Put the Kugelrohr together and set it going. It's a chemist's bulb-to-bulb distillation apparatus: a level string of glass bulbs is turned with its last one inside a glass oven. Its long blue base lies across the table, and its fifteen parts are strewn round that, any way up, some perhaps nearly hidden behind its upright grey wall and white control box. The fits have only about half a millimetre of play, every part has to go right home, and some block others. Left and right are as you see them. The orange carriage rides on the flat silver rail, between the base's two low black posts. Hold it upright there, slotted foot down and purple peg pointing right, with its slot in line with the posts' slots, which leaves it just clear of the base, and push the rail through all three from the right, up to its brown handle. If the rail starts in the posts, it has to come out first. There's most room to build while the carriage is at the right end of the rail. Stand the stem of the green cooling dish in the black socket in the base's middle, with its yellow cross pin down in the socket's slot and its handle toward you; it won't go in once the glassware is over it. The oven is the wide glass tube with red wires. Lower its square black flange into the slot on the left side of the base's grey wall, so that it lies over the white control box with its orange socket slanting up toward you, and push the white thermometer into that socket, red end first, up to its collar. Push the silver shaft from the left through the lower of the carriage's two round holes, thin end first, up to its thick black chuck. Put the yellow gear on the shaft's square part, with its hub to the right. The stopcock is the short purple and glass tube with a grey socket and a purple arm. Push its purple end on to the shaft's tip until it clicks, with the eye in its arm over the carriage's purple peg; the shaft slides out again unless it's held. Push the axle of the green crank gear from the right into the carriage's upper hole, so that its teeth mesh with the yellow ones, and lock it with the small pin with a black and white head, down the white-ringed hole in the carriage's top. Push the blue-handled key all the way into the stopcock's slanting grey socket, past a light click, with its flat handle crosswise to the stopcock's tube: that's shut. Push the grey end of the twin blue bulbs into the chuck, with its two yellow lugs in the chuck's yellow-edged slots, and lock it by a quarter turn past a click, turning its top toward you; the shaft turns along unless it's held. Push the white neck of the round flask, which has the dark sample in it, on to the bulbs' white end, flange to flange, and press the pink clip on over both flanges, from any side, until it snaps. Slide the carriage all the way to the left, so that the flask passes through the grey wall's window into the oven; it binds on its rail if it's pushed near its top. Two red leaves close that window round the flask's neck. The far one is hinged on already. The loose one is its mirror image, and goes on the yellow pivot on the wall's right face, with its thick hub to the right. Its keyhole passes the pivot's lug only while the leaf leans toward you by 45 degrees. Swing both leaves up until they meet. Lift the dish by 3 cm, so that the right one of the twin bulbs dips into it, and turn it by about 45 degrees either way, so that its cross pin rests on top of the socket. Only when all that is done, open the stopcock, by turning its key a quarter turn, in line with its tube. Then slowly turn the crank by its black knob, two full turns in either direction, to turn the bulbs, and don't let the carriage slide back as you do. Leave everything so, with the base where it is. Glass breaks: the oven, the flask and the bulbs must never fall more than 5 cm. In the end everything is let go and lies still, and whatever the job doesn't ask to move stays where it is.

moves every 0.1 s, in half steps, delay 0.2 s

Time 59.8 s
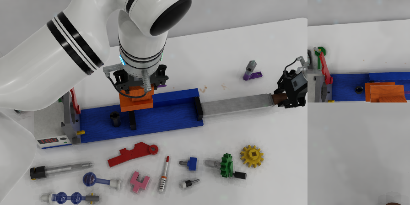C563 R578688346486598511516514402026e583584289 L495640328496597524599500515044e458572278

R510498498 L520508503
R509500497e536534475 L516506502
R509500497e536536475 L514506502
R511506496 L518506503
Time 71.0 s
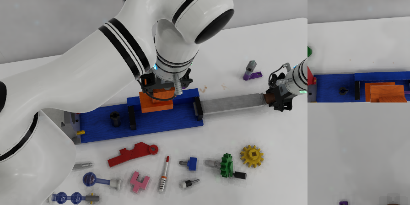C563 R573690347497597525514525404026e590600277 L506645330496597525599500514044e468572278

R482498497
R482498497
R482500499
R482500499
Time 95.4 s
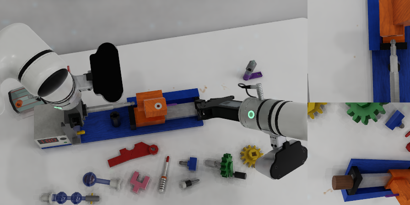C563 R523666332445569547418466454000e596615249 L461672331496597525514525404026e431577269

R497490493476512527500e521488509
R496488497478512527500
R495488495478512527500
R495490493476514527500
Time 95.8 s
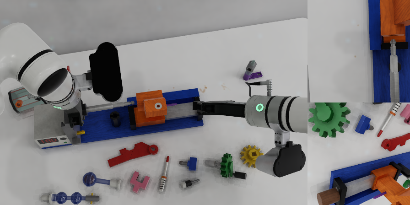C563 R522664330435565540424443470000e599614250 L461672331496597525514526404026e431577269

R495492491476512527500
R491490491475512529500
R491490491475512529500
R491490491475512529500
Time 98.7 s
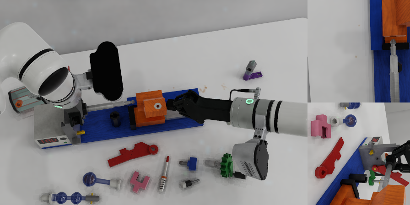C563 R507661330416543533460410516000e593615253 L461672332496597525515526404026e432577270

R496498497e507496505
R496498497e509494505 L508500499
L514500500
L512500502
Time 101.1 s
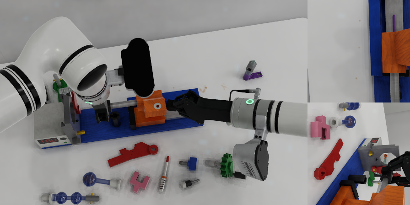C563 R507661329415542533461409516000e597613255 L474672333497597525514526404026e441578274

L514500502
L514500502
L514500502
L514500502
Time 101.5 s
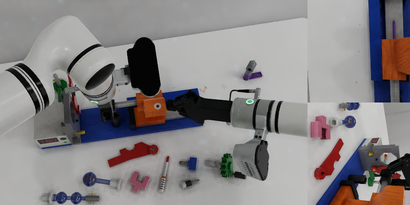C563 R507661329415542533461409516000e597613255 L477672334497597525514526404026e443578274

L514500502
L514500502
L514500502
L516500502
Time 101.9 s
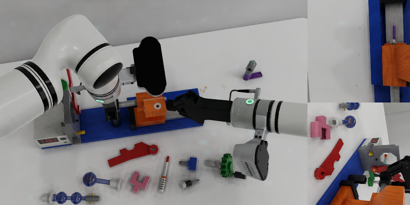C563 R507661329415542533461409516000e597613255 L479672334496597525514526404026e446578275

L516500502
L516500502
L516500502
L516500502
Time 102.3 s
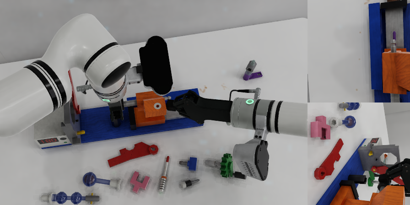C563 R507661329415542533461409516000e597613255 L482672334496597525514526404026e448578275

Re507494505 L516500502
Re509494505 L518500503
L516500502
L516500502
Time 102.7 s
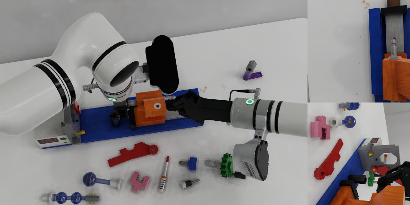C563 R507661329415542533461409516000e598612255 L484672335496597525514526404026e450578276

L518498503
L518498503
L516500502
L516500502
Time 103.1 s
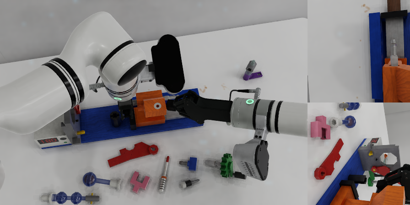C563 R507661329415542533461409516000e598612255 L486672335496597525514526404026e453578276

L518498503
L516498502
L512498502
L510500502
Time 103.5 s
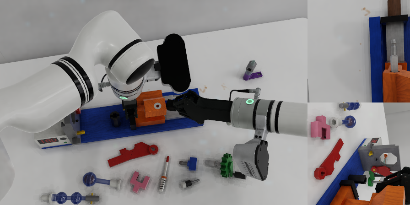C563 R507661329415542533461409516000e598612256 L488672335496597525514526404026e455578277

L510500502
L510500502
L510500502
L510500502
L510500502
L510500502
R508500501 L504500501
R514498500 L500500500500500500490
R514498502 L500500500500500500514
R512502504 L502500500500500500513
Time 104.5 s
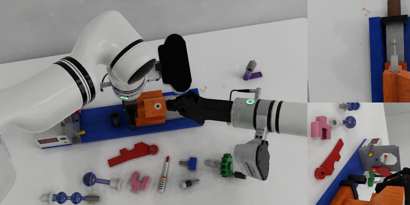C563 R507661329415542532461409515000e598612256 L488672335496597525514526404026e456578277

R509504507 L500500498500500500511
R509504507
R509504507
R509504507 L494502499
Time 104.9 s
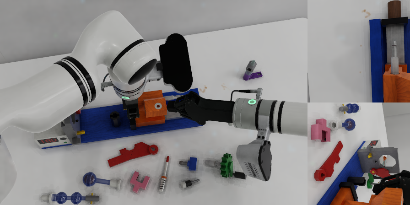C563 R507660328415542531461409515000e599612255 L489672336496597526514526404037e456578277

R507504505 L496500499
R505502505 L499486496
R504502503 L499472492
R528490492500500498534 L501458492
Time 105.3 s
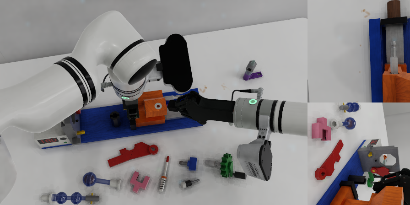C563 R508661329415542532461409515000e599612255 L489672335496597525514526404037e456578277

R553478482503500496534 L504452490
R552480480503498496525 L503460492
R544498479512490490507 L500480498
R544506480521484483500 L500492502
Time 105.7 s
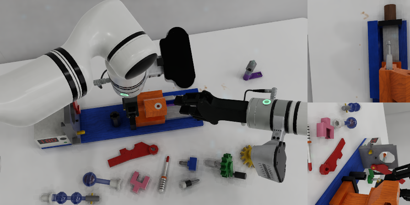C563 R515658327416543533460410515030e604610252 L489664333496597525514525404037e452574277

R544512480523484479500
R541512482523484479500
R540514480523482479500
R540514480523482479500
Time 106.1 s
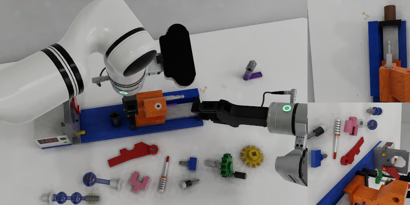C563 R524659324418548531449414497033e610608249 L489663333496597525514526404037e452573277

R539514482523484479500e511498480
R539514482523484479500e510498477
R538516480521482481500
R538514480521482481500
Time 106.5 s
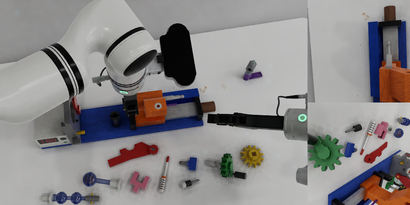C563 R532662321422555531438426476033e613606246 L489662333496597525514526404037e452573277

R541514482523484479500
R539514482523484479500
R539514484523484479500
R539514484523484479500
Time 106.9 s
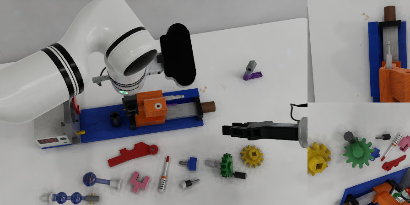C563 R540665317427561531432441456033e616604241 L489662333496597525514526404037e452573277

R539514482523484479500
R539514482523484479500
R539514482523484479500
R539514482523484479500
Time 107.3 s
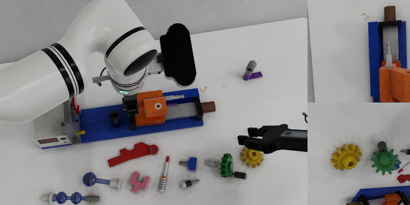C563 R549668314433566534431461439033e619603236 L489662333496597525514526404037e452573277

R522508489512490490500
R518508491509492491500e495504483
R522508489514488488500e495504477
R520510487514490488500
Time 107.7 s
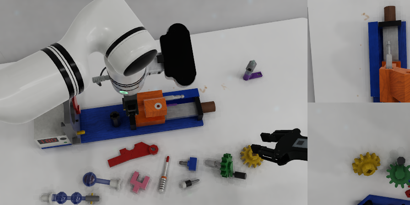C563 R556671311437569537434479428033e621601230 L489662333496597525514526404037e452573277

R509504491507494495500
R507502495507496495500
R509502495507496495500
R511504494507494493500
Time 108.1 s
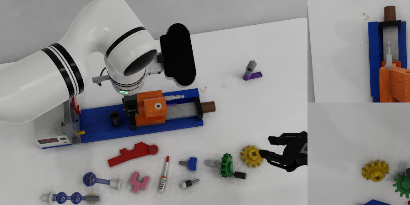C563 R560672309440570539438489423033e620601227 L489662333496597525514526404037e452573277

R509504493507494493500
R511502496509494493500
R511504494509494495500
R505502497
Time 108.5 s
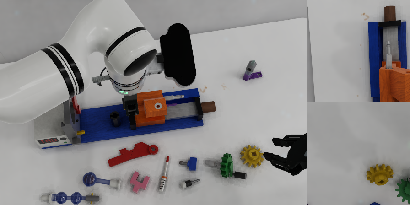C563 R562673309442571540440495420033e620601225 L489662333496597525514526404037e452573277

hold
hold
hold
R493528505
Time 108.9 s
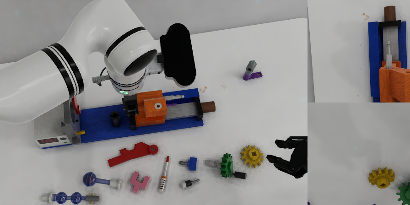C563 R564674308442571541442500419033e620601224 L489662333496597525514526404037e452573277

R491552507
R487556504
R489536504
R487526508
R482524509
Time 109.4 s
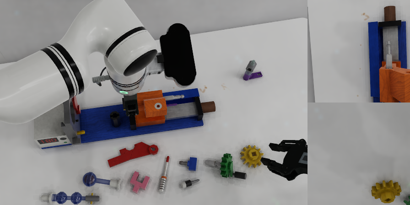C563 R563683309442571541442500419033e616605225 L489662333496597525514526404037e452573277

R480520509
R485516508
R489514506
R491512505
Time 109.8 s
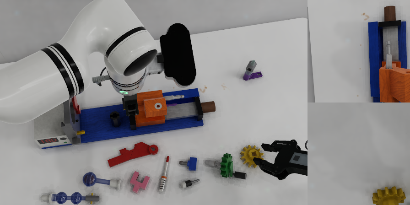C563 R560687311442570541442500419033e614608228 L489662333496597525514526404037e452573277

R489512504
R489510506e485512506
R487510504
R492506501
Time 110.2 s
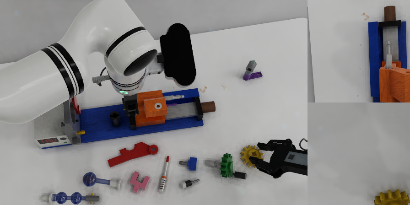C563 R559689312442570541441500419033e612609229 L489662333496597525514526404037e452573277

R496502499500500502467
R498502500500500502467
R496500499500500502479
R496500497500498500480
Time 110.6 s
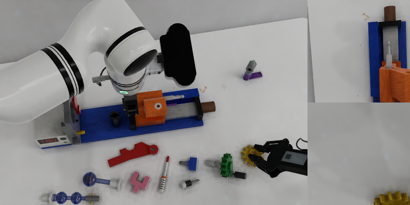C563 R558691313442570542441500419021e610610230 L489662333496597525514526404037e452573277

R496500497500498500480
hold
hold
hold
hold
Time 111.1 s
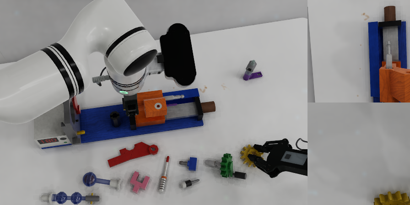C563 R557691313442570541442499419021e610610230 L489662333496597525514526404037e451573277

R500470500 L492504497500496486462
R500440500 L486506496500492472462
R504450501 L476508498501492478475
R497470506491508507490 L476508498502492476495
R486472512479516517490 L482508497501490466500
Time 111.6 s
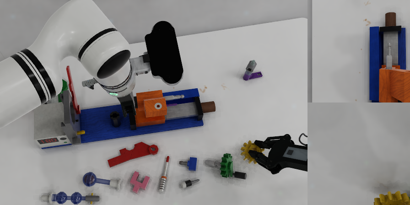C563 R557683313441569542441499419021e613609229 L488663332506596526519524405003e443575275

R479476521480518521490 L468512497502486464500
R480488523480518521490 L468514497502486464500
R479496519476520523490 L472512496502488462500
R477492521476520523490 L472512496500488462500
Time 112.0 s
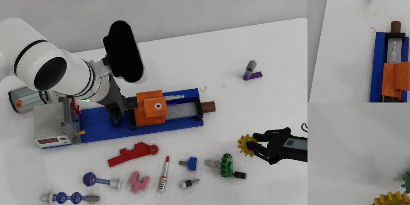C563 R554679315437567539434481427021e614608232 L485664332527592529530520407000e429580267

R475492520478518523490 L471516493500486464500
R477492521478518523490 L473514494500484464500
R477492521476520523490 L475514492498486461500
R477492521476520523490e477512519 L477514492498486459500
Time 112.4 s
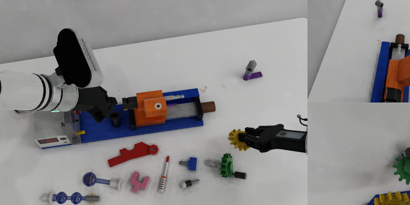C563 R549677319432563537430459442021e611609238 L480665332548581533540513409000e420589255

R477492521478520523490e475514518 L496528499497488465500
R473494518478518523490 L515540506496490471500
R475494518476520523490 L539534510497494481500
R477492521476520523490 L549528512497498493500
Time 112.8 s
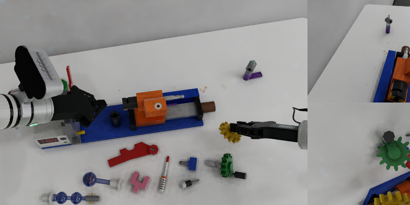C563 R544676324428558537431439461021e608611242 L476668333564567538549503413000e422597249

R477492521479520521490 L535510510
R476492523478520523490 L514504502
R478494523478520523490
R479494521476520523490
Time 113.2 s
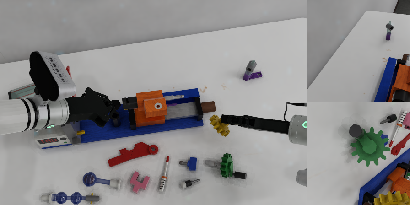C563 R540675327425554538437425480021e605612245 L482672335567563539550499414000e428601252

R477492521478520523490
R476492523478520523490
R476494523476520523490
R478492523478520523490
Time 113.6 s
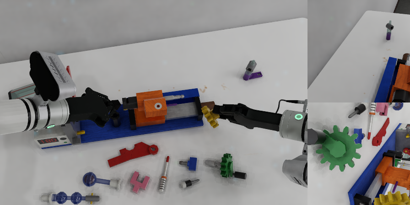C563 R535673331422547541451413505021e600613249 L482672335567564539550500414000e428601252

R478492523478520523490
R478494523476520523490
R480494521479518519490
R485494518483516516490
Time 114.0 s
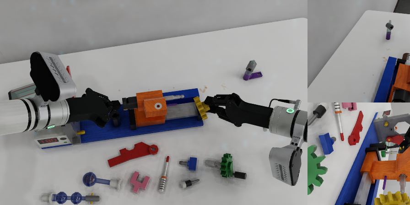C563 R530672336421541545468409526021e597614251 L482673335567564539550500414000e428601252

R488496514488514514490
R493498509493508509490
R495498509493508507490
R494496511491510509490
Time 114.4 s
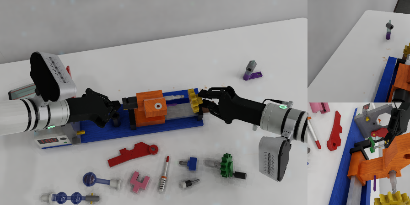C563 R527671339421537548481410539021e594615251 L482673335567564539550500414000e428601252

R490496513488510510490
R490496513488510510490
R495496509493508507490
R499498504
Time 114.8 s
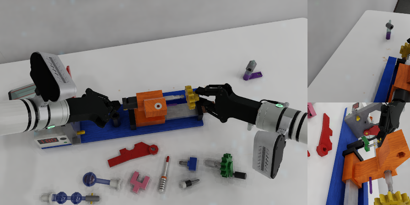C563 R525671340421536550489412546021e592616251 L482673335567564539550500414000e428601252

hold
hold
hold
R500502500498502502490 L502498500
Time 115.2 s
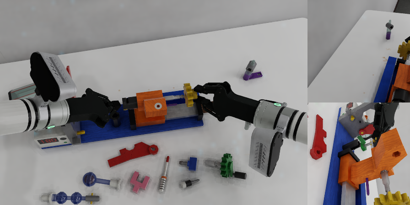C563 R524670341422536551492413548021e592616251 L482673335567564539550500414000e428601252

R498504500494504501490 L504498501
R500504500 L504498501
L504500501
hold
hold
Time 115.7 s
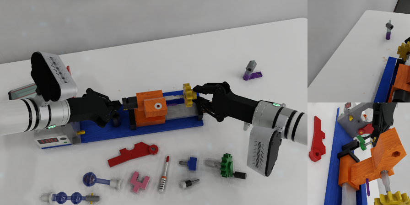C563 R524671341423536552494414551021e592616251 L483673335567564539550500414000e428601252

R496502499
R490502498
R488500498
R488498498e508496503
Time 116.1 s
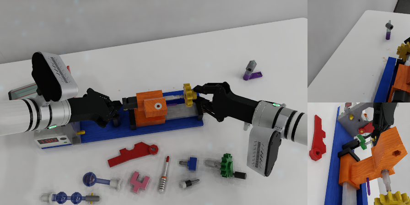C563 R524671341423537552493414551021e592616251 L483673335567564539550500414000e428601252

R486498498e509496505
R496498499
R498498502
R490500498
